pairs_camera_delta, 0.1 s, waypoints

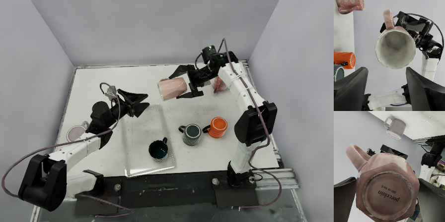R 41 -103 801, -73 31 61, 35 94 -5, 82. L -94 -49 793, 70 -61 37, -2 -53 -85, 57. Camera 919, -1 -51 -86

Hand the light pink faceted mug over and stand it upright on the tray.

R: position x=-9 y=-10 z=-27 rotation rx=+1.3 ry=-7.2 rz=+1.2 grip=-41 | L: position x=+3 y=+3 z=+1 rotation rx=+0.5 ry=+0.4 rz=+1.4 grip=+1
